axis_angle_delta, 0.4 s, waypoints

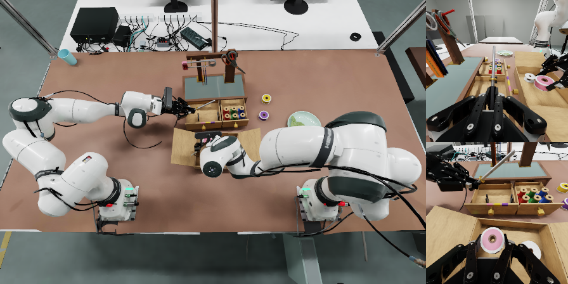R 256 47 100, 62 8 -78, 10 -99 -2, 58. L 432 134 128, 6 -90 -43, -100 -7 0, 17. Camera -110 8 1027, 37 1 -93, 0 -100 -1

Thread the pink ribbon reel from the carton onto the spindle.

right position: 1.2 -3.3 3.9; rotation: -0.02 0.52 -0.85 21.9; gripper: 1.8
left gripper: 0.0
